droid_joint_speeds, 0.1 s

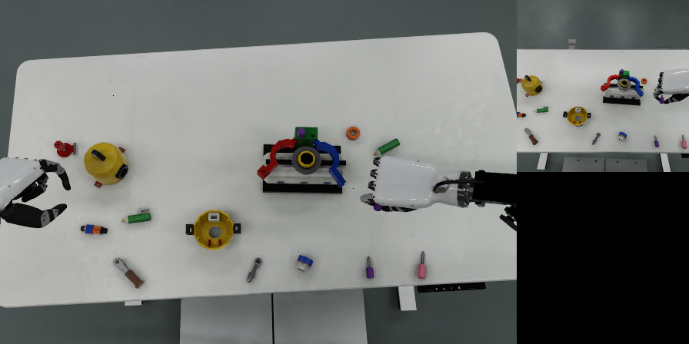R joints 89 -55 -25 90 -107 -18 36, 346 -188 153, -29 22 -93, 34 93 12, 13, tips -41 131 185, -46 166 205, -49 122 151, -69 128 142, -89 134 133. L joints -110 92 37 -99 64 -24 -14, 349 346 220, -1 -65 -76, 99 -12 9, 23, tips 37 99 198, 41 158 210, 44 111 155, 65 115 148, 87 119 142. Camera 158 27 959, 30 0 -95, 0 -100 0

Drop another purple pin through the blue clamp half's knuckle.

[0.08, -0.07, 0.06, -0.01, 0.23, 0.12, 0.10, 1.00, 0.000, 0.000, 0.000, 0.000, 0.000, 0.000, 0.000, 0.000, 0.000, 0.000, 0.000, 0.000, 0.000, 0.000, 0.000, 0.00, 0.00, 0.00, 0.00, 0.00, 0.00, 0.00, 0.76, 0.000, 0.000, 0.000, 0.000, 0.000, 0.000, 0.000, 0.000, 0.000, 0.000, 0.000, 0.000, 0.000, 0.000, 0.000]
